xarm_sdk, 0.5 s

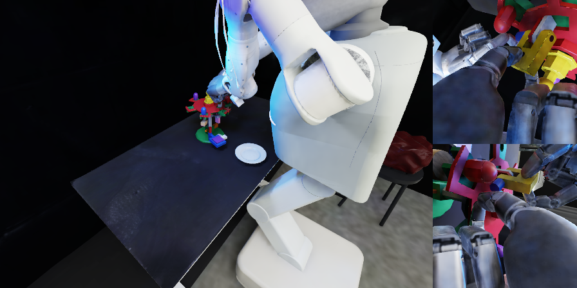R 492 -69 201, -50 66 -56, -74 1 67, 0, tips -39 -91 193, -39 -95 193, -26 -75 100, -5 -78 93, 13 -85 83. L 464 -18 232, 34 -52 -79, 84 54 0, 11, tips -39 86 192, -40 105 193, -25 77 99, -4 79 94, 15 84 84. Camera -80 660 622, 51 -60 -62, -77 -64 0
right.set_servo_cartesian([492.4, -68.7, 200.6, 130.1, 28.8, -120.4])
right.set_gripper_position(0)
right.move_thumb(-38.8, -91.0, 193.1)
right.move_index(-39.0, -95.2, 193.2)
right.move_middle(-25.6, -75.4, 100.2)
right.move_ring(-4.6, -77.8, 93.4)
right.move_little(13.5, -84.6, 83.3)
left.set_servo_cartesian([464.3, -18.3, 231.9, 179.6, 38.2, 122.5])
left.set_gripper_position(100)
left.move_thumb(-39.4, 85.6, 192.2)
left.move_index(-40.3, 105.5, 193.4)
left.move_middle(-24.6, 76.6, 99.3)
left.move_ring(-4.4, 78.7, 94.3)
left.move_little(14.9, 84.0, 84.1)

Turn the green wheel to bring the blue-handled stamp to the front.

right.set_servo_cartesian([506.6, -88.0, 217.9, 130.1, 28.8, -120.3])
right.move_index(-38.9, -94.9, 193.0)
right.move_middle(-25.7, -75.5, 100.1)
right.move_little(13.4, -84.7, 83.3)
left.set_servo_cartesian([460.9, -20.0, 232.2, 179.9, 38.0, 122.6])
left.set_gripper_position(180)
left.move_thumb(-39.8, 84.8, 192.6)
left.move_little(14.8, 84.1, 84.1)
